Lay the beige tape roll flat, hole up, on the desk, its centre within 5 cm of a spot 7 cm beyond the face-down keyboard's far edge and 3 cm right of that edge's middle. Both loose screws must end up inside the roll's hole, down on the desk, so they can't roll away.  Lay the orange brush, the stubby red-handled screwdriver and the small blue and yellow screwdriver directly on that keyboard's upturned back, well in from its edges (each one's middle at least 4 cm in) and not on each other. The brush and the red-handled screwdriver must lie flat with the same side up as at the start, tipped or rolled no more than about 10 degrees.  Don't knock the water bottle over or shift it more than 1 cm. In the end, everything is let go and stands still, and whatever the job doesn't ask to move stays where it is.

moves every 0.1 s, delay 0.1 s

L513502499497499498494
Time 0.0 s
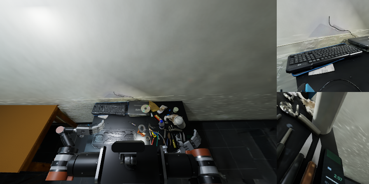C550 R608779339503564576400500503141e609770254 L364773368499533594594469512144e341766294

L525504497495498496494
L540506495492497493496e517511486
L551508494489496492495e523513483
L556510492489497492495
L560509493488496491495
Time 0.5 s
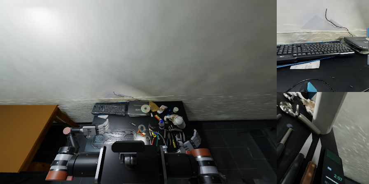C550 R608779339503564576400500503141e609770254 L387777366498549587589461524129e352771289

L561509492487496492492
L561508493488496493495
L561508493488496495494
L560508492488496496494
L561508492489497496493
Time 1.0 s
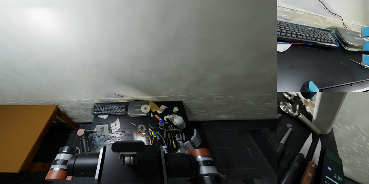C550 R608779339503564576400500503141e609770254 L420782362497569572581460542109e376774283

L561508493488497495495
L560508493488496496494
L561508492488496497494
L561507492488497497494e524492490
L560507492487497497495e518493492
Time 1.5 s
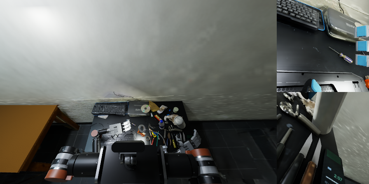C550 R608779339503564576400500503141e609770254 L453787359497584554575466557093e398771277

L560508492487496499492
L561508493487496501494
L560507492487496502494e524487502
L559505492487496501495e507493510
L550505494490497501493
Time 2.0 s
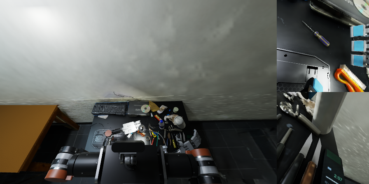C550 R608779339503564576400500503141e609770254 L485792355492595529569485570074e409765277

L541504495492498502500
L532503496493498501500e496498520
L524502497496499501500e495498518
L512502499
L503500500
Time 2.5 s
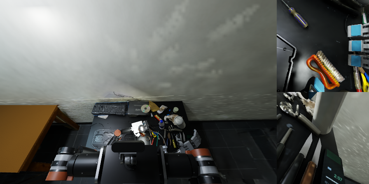C550 R608779339503564576400500503141e609770254 L500794353489598518567494574069e408764285

hold
hold
L491498499498504501508
L483496497496507503508
L472494498495510506522
L465492497494513508519e465499545
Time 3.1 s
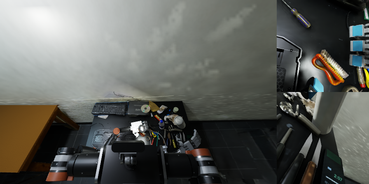C550 R608779339503564576400500503141e609770254 L493793351486598512575502566086e404763292

L467492500495512507521e465496544
L469495500496511507515
L479495500496507505513
L486496501498505503508
L493498500e490497510
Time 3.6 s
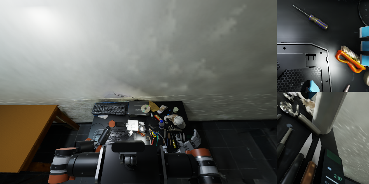C550 R608779339503564576400500503141e609770254 L480790350478597507585516551112e393761307

Le493499505
hold
hold
hold
L501507500
L501515500
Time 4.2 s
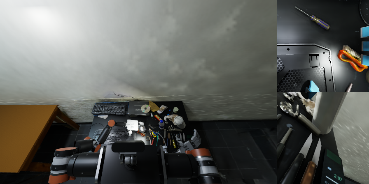C550 R608779339503564576400500503141e609770254 L479791350477597508585516551112e391761309

L501512500
L500507499
L501506504e496497506
L503505508e497494510
L503504509
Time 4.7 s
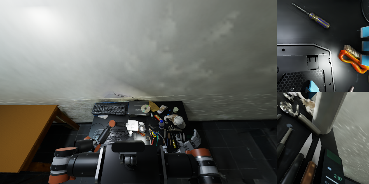C550 R608779339503564576400500503141e609770254 L480791350479597506585515551113e391761309

L500500500500500500500
L500500500
L501504502
hold
hold
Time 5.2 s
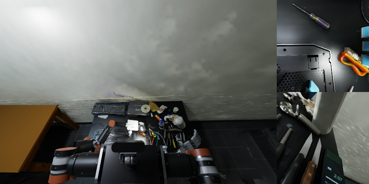C550 R608779339503564576400500503141e609770254 L480792350478597507585515551113e392761308

hold
L502489500500499500500
L505479501501498499500
L520492503506492496476
L534509504509486493476
L534513500507486492491e509512467
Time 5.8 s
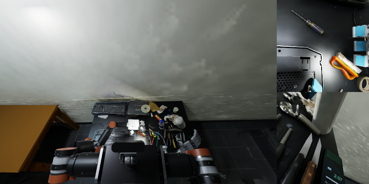C550 R608779339503564576400500503141e609770254 L488789353483598512578506562086e394762304

L529511498506488493488e506508473
L521509498505492496492
L515506498502495497500
L507503499501497498500
L501501498e496501502
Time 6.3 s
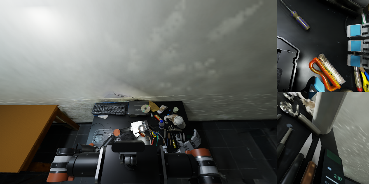C550 R608779339503564576400500503141e609770254 L498793353489598518568494573067e398766293

Le495500505
hold
hold
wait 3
L500509500
L501517499500501500500
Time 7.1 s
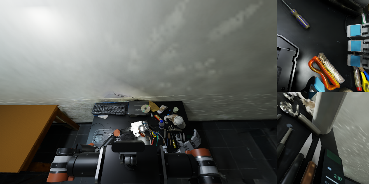C550 R608779339503564576400500503141e609770254 L498795353489598519568494573067e397766293

L501517498
L500514499e496500504
L500511499e494500507
L500508500
L500506500499501500484
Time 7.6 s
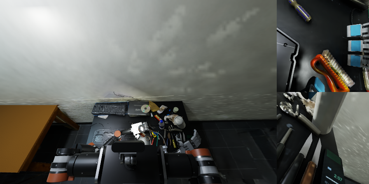C550 R608779339503564576400500503141e609770254 L498802352489598518568494573067e396766293

L500505500499501500484
L500503501500500500468
L500500500500500500464
hold
hold
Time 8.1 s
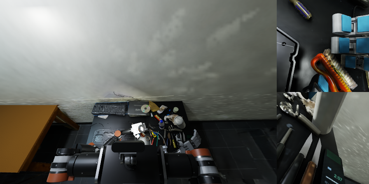C550 R608779339503564576400500503141e609770254 L498803352489598518569494572016e397766293

hold
hold
L500497500
L500493500
L500484500e487498514
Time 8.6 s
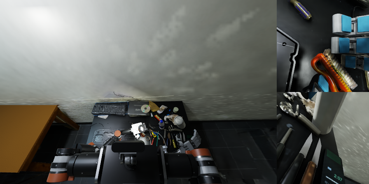C550 R608779339503564576400500503141e609770254 L499801352489598517569495572015e396766294

L500476500e484497520
L499486502
L499497502
hold
hold
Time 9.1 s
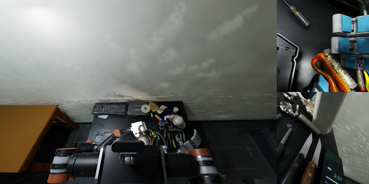C550 R608779339503564576400500503141e609770254 L498795352489598518569494572015e391765299

hold
L493498497500504500500
L486495494501509500500
L476493491502515501500
L468492488502519501500
L464495488502521500500
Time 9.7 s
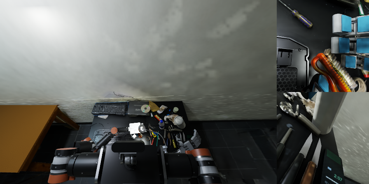C550 R608779339503564576400500503141e609770254 L489792347493597522583494555015e384764305

L463499486502523501500
L463501487502522501500
L464502487501522501500
L470502489501518501500
L475501492501515501500
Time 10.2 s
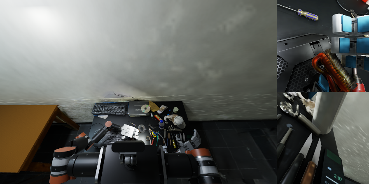C550 R608779339503564576400500503141e609770254 L470793339503597526599493515015e374759314

L482501494501511501500
L487501495501508500500
L493504497500504500500
L499507500
L500506500
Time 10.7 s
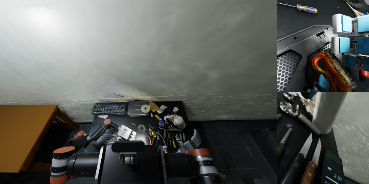C550 R608779339503564576400500503141e609770254 L464795337505596526600494502015e372757317

L500504500
L500503500
L500502499
L500501499500500500536
L500500500500500500536
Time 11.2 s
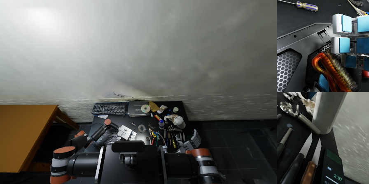C550 R608779339503564576400500503141e609770254 L464796337505596526600494502036e372757317

L500500500500500500513
hold
hold
hold
L499498500500500500519
L497496500500500500519
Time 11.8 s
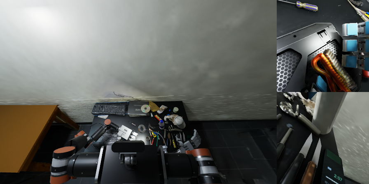C550 R608779339503564576400500503141e609770254 L463796337505596526600494502057e372757317

L498498501500500500508
hold
hold
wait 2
L499489501
L498479502
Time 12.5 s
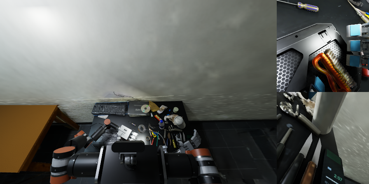C550 R608779339503564576400500503141e609770254 L463793337505597525600494502064e371755319

L486478516499496504514
L474479529497493509514
L467482538497492511523
L464485542498491511518
L461493544497490512525
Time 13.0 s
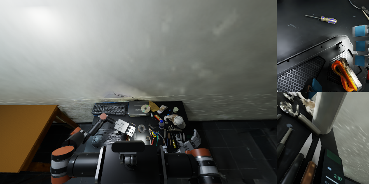C550 R608779339503564576400500503141e609770254 L449783352487597520598510514093e366747327

L461501544496490512519
L464506541497491512522
L465510539497492511516
L471509532497493509516
L476507526497493508511
